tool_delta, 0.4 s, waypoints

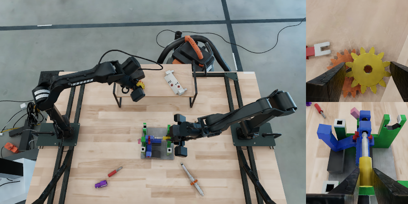R 53 908 244, -71 70 3, 3 -1 100, 15. L -88 854 494, 43 87 25, 43 4 -90, 53. Camera 1042, -2 90 43, 100 2 0

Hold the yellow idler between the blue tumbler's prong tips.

R500500500500500500485 L506499489500501500488
